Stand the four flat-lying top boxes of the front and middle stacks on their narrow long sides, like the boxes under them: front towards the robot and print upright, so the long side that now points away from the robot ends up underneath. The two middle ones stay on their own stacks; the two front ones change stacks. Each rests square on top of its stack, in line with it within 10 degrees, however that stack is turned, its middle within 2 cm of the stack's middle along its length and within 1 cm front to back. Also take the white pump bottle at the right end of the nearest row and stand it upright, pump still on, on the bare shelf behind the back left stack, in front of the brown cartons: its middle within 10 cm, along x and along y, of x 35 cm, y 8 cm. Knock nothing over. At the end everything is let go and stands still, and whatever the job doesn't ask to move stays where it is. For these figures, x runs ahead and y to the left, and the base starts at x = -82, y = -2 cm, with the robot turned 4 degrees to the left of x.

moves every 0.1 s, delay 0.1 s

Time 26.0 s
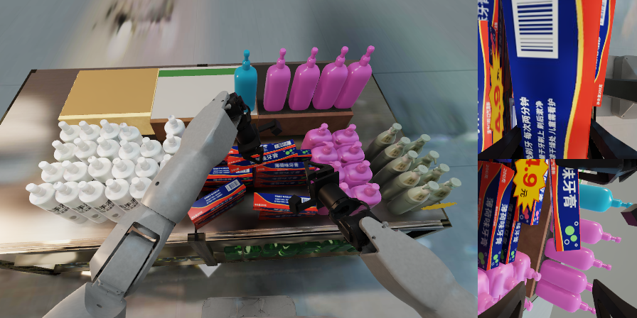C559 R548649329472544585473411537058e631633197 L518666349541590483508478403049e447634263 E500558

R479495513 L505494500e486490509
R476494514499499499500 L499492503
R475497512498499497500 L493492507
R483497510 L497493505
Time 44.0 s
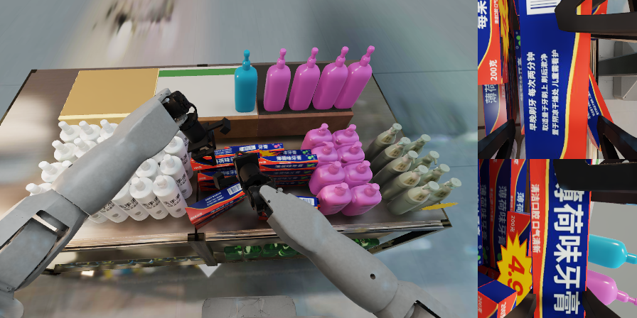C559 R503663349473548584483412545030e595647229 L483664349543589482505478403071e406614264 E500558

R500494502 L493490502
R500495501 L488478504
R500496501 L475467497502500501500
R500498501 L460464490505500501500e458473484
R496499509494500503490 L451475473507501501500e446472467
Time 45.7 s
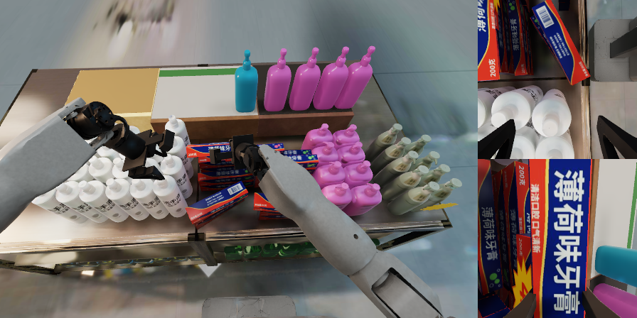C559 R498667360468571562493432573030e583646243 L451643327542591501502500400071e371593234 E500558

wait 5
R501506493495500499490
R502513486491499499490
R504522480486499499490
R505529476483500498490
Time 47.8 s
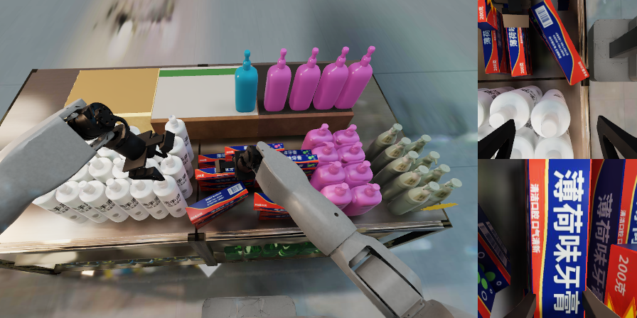C559 R501701356470592527488468594032e575643251 L451643327542591500502500400071e371593234 E500558

R501500501500501500512
hold
R501502498
R501502498
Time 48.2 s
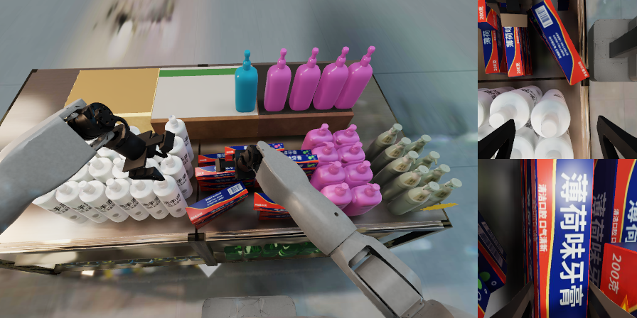C559 R501700357470591528488467594044e575643251 L451643327542591500502500400071e371593234 E500558

R501502498
R501492495
R500482493
R504467490501500500522
R510459488502500499522
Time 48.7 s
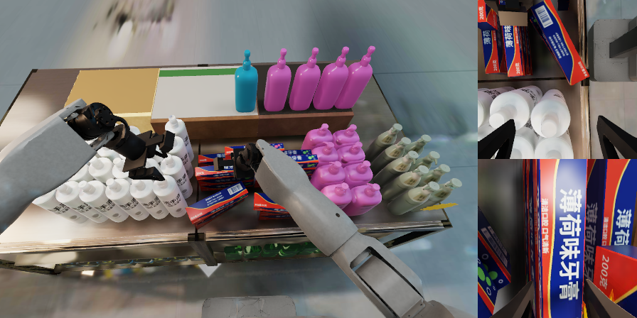C559 R499693355469591528489468594054e578644249 L451643327542591500502500400071e371593234 E500558

R521454487507501499512
R527451488511501500500
R531452485512501500500e543498481 L511504500
R533453485512502499500e543496483 L523509499500500501500
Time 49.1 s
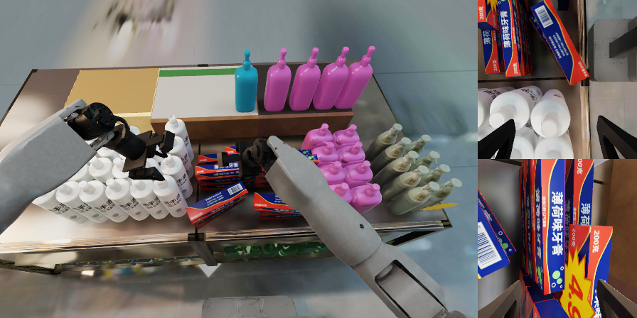C559 R505674351468587538490457590065e587644245 L451643327542591501502500400071e372594235 E500558

R535453486512502499500 L541516499499501502500
R534453485513501499500 L554517499500502502500
R542468481513501499500 L559516501501503502500
R551482476513502499500 L559516501501503502500
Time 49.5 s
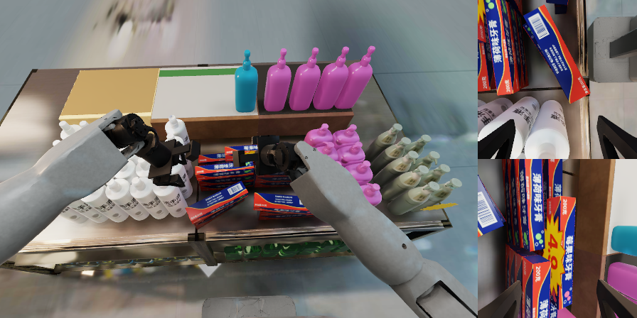C559 R519652345468576556493439579065e605642235 L469654325537593499499499400071e381603241 E500558

R553498472510502499500 L557516502501502502500
R536506477505500499500 L535507503
R532506478505500499500 L534507503500501501500
R524499487505500500500 L518504504
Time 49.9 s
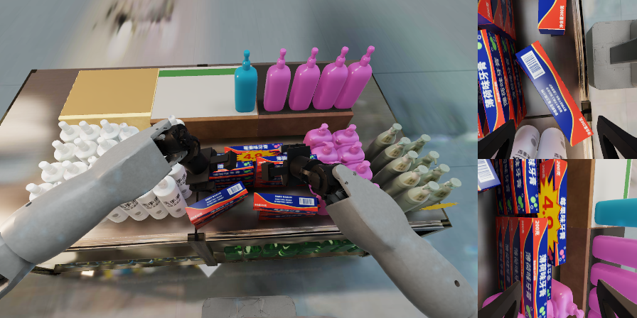C559 R536651339469568566495429570065e619640220 L486660325535594498497499400071e392613249 E500558

R530500482505500499500 L531509503501500502500e525516512
R526503485504501499500 L525505499e520513507
R531502482506501499500 L537511498500502501500
R525502484505500500500 L525508497
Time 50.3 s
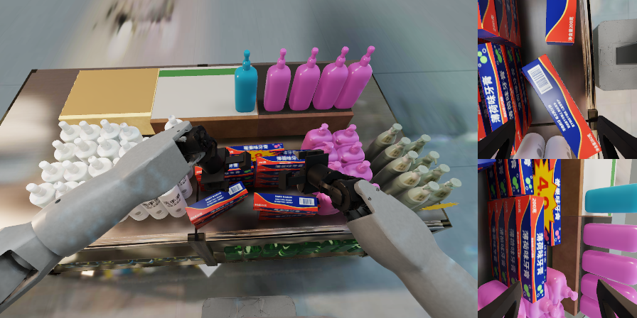C559 R546650334470561573496423563065e627636209 L496664326532595499496500400071e399617253 E500558

R528504480504500500500 L531512500499501502500
R526503483504500499500 L523503502
R529502483505500499500e524477470 L532509503500500502500e530514510
R525502484505500500500 L524505500e523512504
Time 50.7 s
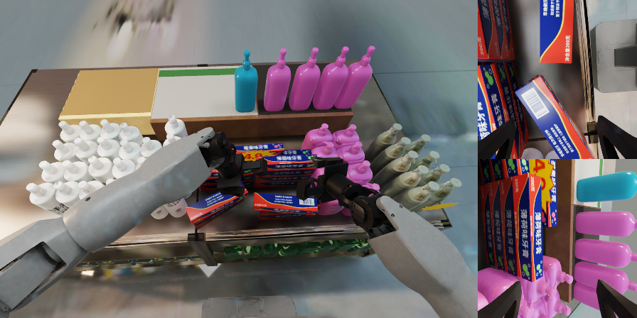C559 R557649329470554578497417556065e634630197 L506669326529596498494500400071e407621257 E500558

R528504481504500499500 L535511500500501501500
R526503483504500499500 L526507496
R527503482505500499500 L533512499500500502500
R525503483504500500500 L524505501
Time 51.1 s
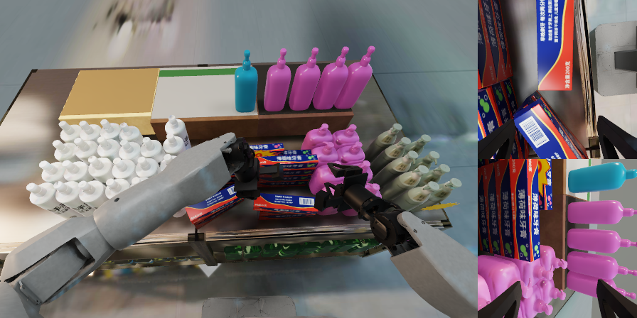C559 R568648324470547583498412548065e641622186 L517674324528596497493499400071e417626259 E500558

R527504481504500500500 L525512503501500502500e529512501
R524503482504500500500 L517507500e521511496
R527503481505501499500 L522516499
R524502483504500500500 L518511494
